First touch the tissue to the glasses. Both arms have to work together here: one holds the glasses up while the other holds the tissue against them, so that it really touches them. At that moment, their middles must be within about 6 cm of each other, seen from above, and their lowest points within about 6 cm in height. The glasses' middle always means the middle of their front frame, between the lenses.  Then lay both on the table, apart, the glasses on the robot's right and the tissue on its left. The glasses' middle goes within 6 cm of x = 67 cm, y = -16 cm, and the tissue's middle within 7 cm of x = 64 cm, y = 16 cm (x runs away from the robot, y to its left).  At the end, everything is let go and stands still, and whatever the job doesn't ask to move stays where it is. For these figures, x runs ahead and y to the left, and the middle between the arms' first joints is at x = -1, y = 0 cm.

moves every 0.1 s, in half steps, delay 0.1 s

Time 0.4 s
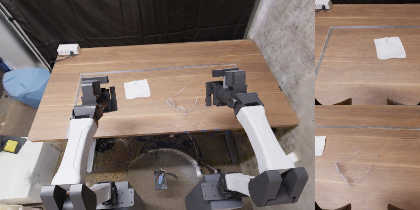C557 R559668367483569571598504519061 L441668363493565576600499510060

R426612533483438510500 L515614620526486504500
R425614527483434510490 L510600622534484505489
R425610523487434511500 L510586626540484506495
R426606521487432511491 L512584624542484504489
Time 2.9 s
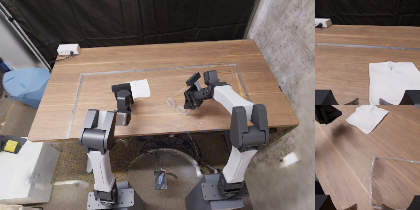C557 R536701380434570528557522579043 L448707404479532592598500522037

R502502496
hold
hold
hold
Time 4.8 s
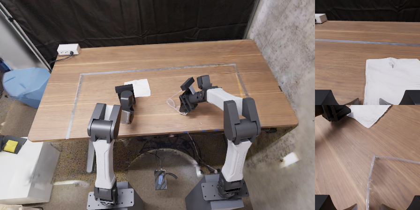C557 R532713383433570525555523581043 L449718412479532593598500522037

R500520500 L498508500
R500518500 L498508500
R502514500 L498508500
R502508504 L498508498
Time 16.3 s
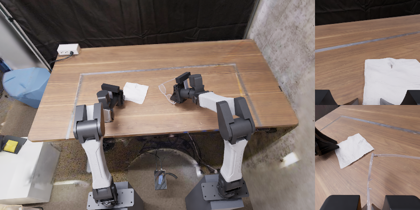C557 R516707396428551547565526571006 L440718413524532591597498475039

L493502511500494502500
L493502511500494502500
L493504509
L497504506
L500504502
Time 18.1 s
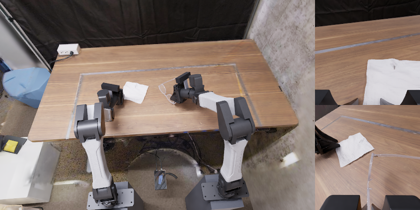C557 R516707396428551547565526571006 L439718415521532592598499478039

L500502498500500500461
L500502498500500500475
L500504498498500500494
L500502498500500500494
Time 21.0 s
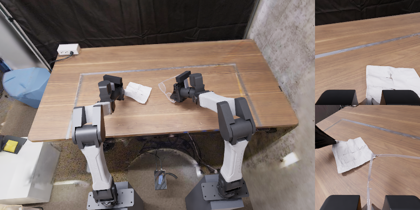C557 R516705397428549549565524572006 L446705414526541587596497473007

R496482518506504505494 L563354488502522504494
R496482518506504503494 L568362482498522504494
R494482520506504503494 L571364477498522504494
R494484522506504503494 L573360473500522504494
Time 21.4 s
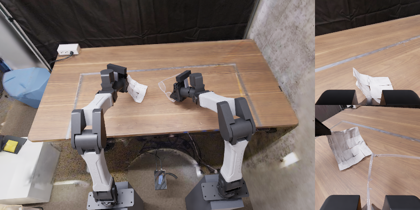C557 R516704398428548550565524572006 L455690415532544584594497466007

R494482524506504505494 L573358469502520504494
R493484527506504505494 L576358465502520504494
R493486527506506503494 L574358465502520504494
R493490527506506503494 L574362463502518504494
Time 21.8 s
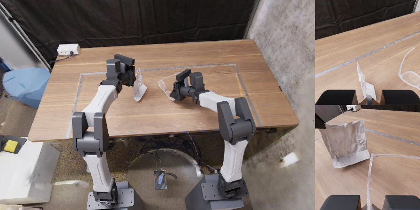C557 R515703399427546551565523572006 L467678413539548579590496457007

R493498527504506502494 L572366459502516504494
R494502525502506502494 L564380458502514504494
R494504525 L554396459501512506494
R496510524500506500494 L536418465501508506494
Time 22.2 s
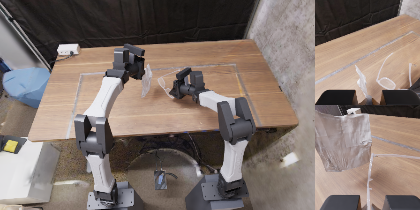C557 R514700401427543553565521573006 L481663410546549574586496449007

R496516520 L521436472501504506494
R496522518 L504456480
R496524516 L497466486
R497524514 L493466491
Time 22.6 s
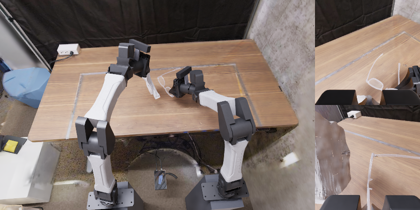C557 R514699402427542554565521573006 L486658407548551571584496446007

R497524514 L494462495508500503494
R497526514 L494460497508500501494
R497526510 L496458500510500501494
R501524506 L498460500510502501494
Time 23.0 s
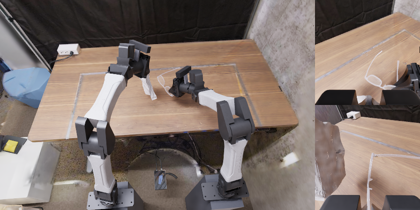C557 R514699404427541554566521572006 L486658406547552571584496447007

R502514502 L496468498508500501494
R502504500 L498478496
L499484494
L498484496
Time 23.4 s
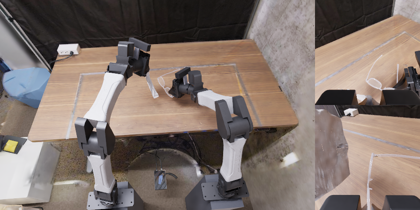C557 R514702404428543555567522571006 L486656407547551572584498446007

L498484496
L498484496
L500484496
L500488498
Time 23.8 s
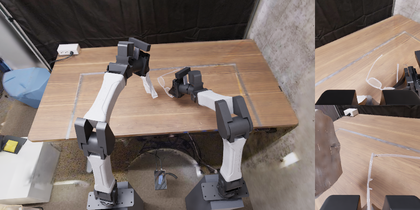C557 R514702404428543555567522571006 L486655406547551572584498446007

L500496500
hold
L502506502
L502504502
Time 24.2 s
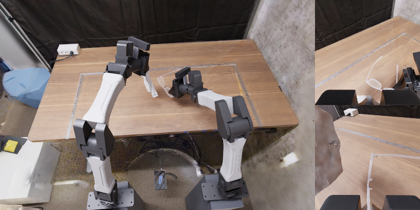C557 R514702404428543555567522571006 L485653406547550573584498446007

L502504502
L500504502
L500504502
L500504502
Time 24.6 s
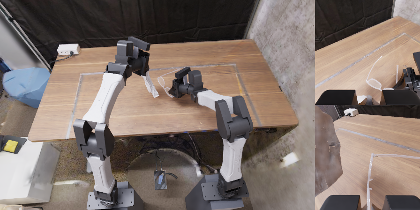C557 R514702404428543555567522571006 L485653406547550573584498446007

L502504502
L502504502
L500504502
L500504502
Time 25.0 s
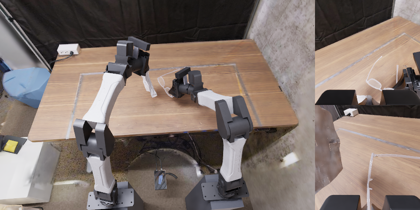C557 R514702404428543555567522571006 L485653406547550573584498446007

L500504502
L500504502
L500504502
L502504502
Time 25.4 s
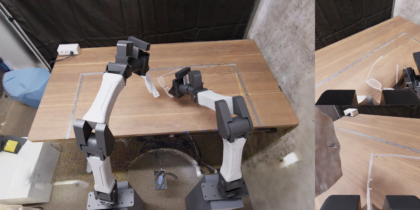C557 R514702404428543555567522571006 L485653406547550573584498446007

R494490495 L509504511
R489482489 L516504518
R478472476 L527504533
R469464465 L534516541
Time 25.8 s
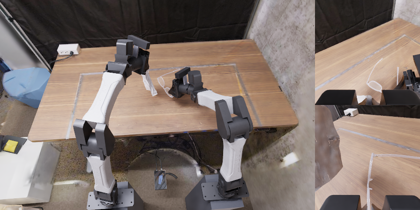C557 R513702404428543555567522571006 L486651407547547574585500447007

R468464459 L537532538492500501494
R472476457 L532544527486500503494
R486500460 L521546516484498502494
R495518465492502499494 L513540511486498503494
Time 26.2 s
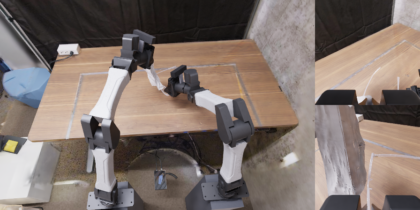C557 R507695401427540555565519573006 L491649414548545575584502446007

R505524472492502499494 L506538503486498501494
R506516478494502499494 L504536500486498501494
R504506484 L502538500486498501494
R503504486 L502538500488498501494
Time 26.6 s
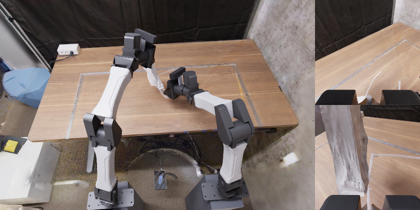C557 R506697398427542554566521572006 L492649415548546575584501446007

R503504486 L504540500488498501494
R503504486 L504540500488498501494
R501502488 L504538500488500501494
R501498494 L502532498490500501494
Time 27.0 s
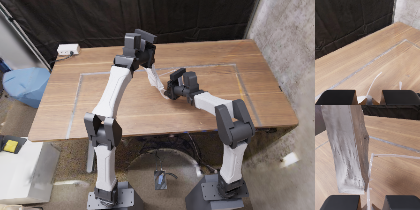C557 R507698397428543554566522572006 L492651415547547574584500446007

R498496498 L502516498
R498496500
L500488500
L500488500
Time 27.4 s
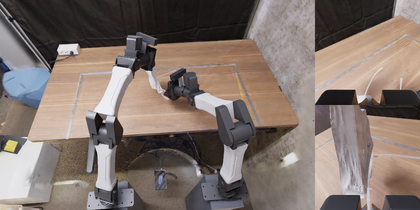C557 R507697397428543554566522572006 L492655415547551572585498447007

L500488500
L500488500
L500488500
L500490500
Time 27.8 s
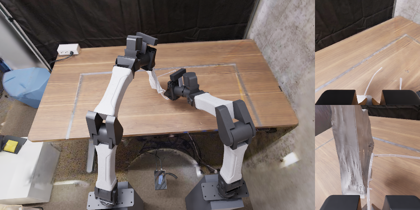C557 R507697397428543554566522572006 L492655415547551572585498447007

L500490500
L500490500
L500490500
L507490509
L516490518
L520494522
L520518520
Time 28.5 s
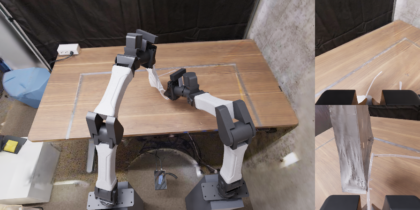C557 R507697397428542554566522572006 L494650416548547575584500446007

L511548509488500503494
L502560504483498504494
L498558502483498504494
L496550502485498505494
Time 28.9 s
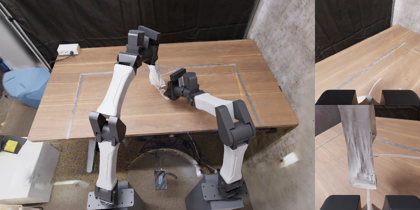C557 R507697397428542554566522572006 L496648418549545575584500446007

L498548504488498503494
L498544504488498503494
L498538502490498503494
L498528500492498503494
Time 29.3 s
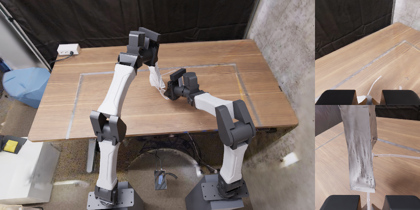C557 R507697397428542554566522572006 L496651418548548574584499446007

L498512500
hold
L500492500
L502490502
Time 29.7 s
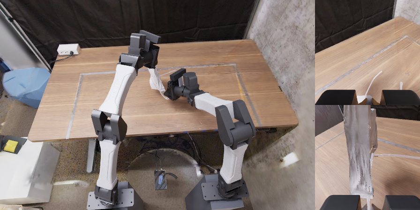C557 R507697397428542554566522572006 L495655418546551572585498447007

L502490502
L502490502
L502494502
hold
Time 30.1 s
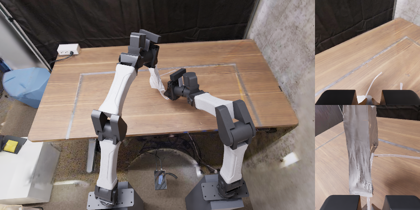C557 R507697397428542554566522572006 L495654418547550573585499447007

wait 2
R514504517494508497494 L500506504
R527506535490516495494 L497512508
R554512569483532492494 L494524518502500498494
R571520597475544490494 L489536527
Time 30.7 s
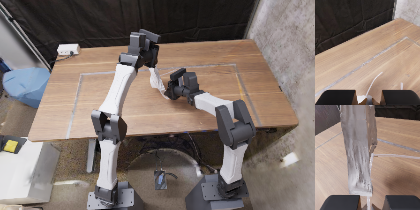C557 R507696398429543556568521570006 L495654418547550573585499447007

R593540618467554487494 L484554537502500498494
R607562615457560484494 L478562544504500496494
R605576599453558483494 L463576553
R597582582453554485494 L452584560507500495494
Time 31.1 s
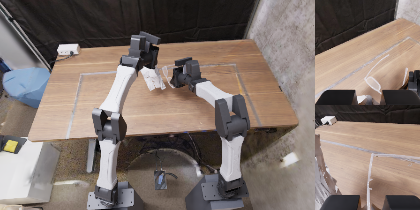C557 R517694418446549568583522550006 L494660422546549574585499448007

R588588565455548486494 L429576551507502495494
R583592554457544488494 L410564541509504495494
R575592539463532490494 L385544523508506497494
R568592529469520493494 L370530510510506499494
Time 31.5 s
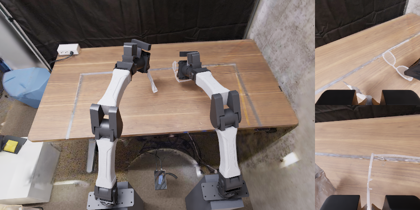C557 R527699432463559572593523529006 L482673428543550575587497452007

R555590515474512496494 L368528497508508501494
R545584510480508496494 L370520489510510501494
R530574501482506496494 L382514493514512499494
R520562500486504497494 L392518498518514500494
